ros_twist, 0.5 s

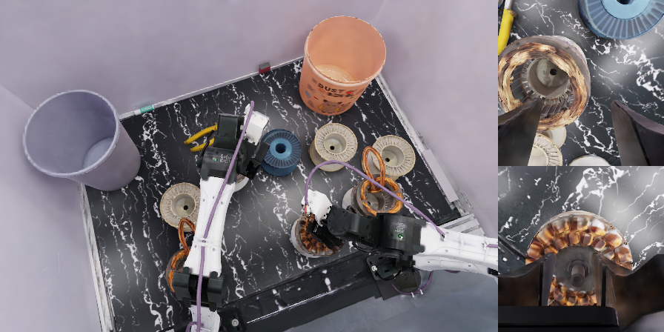R 169 -67 169, 45 44 -78, 68 -74 -2, 37. L 403 64 207, 34 -41 -85, -76 -65 1, 73. Camera 122 145 1045, 29 -11 -95, -33 -94 0

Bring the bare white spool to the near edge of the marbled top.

right_twist: {linear: {x: 0.002, y: 0.002, z: 0.005}, angular: {x: 0.02, y: -0.02, z: 0.00}}
right_gripper: {position: 0.040}
left_twist: {linear: {x: 0.000, y: 0.000, z: 0.000}, angular: {x: 0.00, y: 0.00, z: 0.00}}
left_gripper: {position: 0.073}
